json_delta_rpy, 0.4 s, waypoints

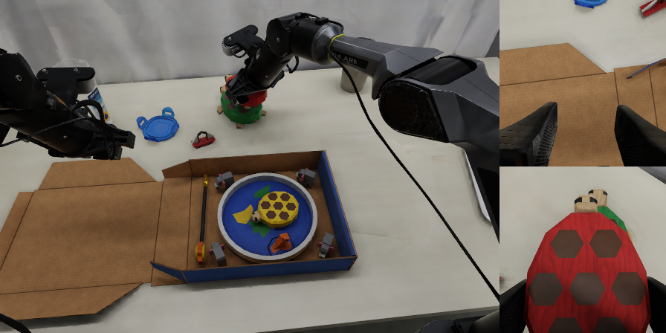R 537 -2 97, 44 30 -85, 61 -79 3, 81. L 317 259 164, 40 -6 -92, -17 -99 -1, 44. Camera -49 37 548, 63 -4 -78, -9 -100 -2

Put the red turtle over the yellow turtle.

{"right": {"position": {"x": -111.8, "y": -1.1, "z": 19.5}, "rotation": {"roll": -7.9, "pitch": 5.5, "yaw": 26.2}, "grip": 0.75}, "left": {"rotation": {"roll": 0.1, "pitch": 0.0, "yaw": -0.1}}}
